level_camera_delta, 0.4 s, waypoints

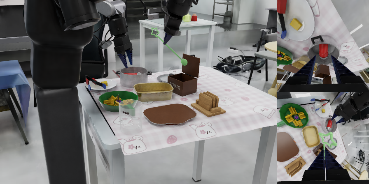R 107 249 1169, -30 86 42, 5 -42 90, 4. L -52 402 1356, 20 98 -8, 38 0 92, 56. Camera 495, 0 37 93, 100 1 0

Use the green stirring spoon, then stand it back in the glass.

R500500500500500500496 L503476499500501499501
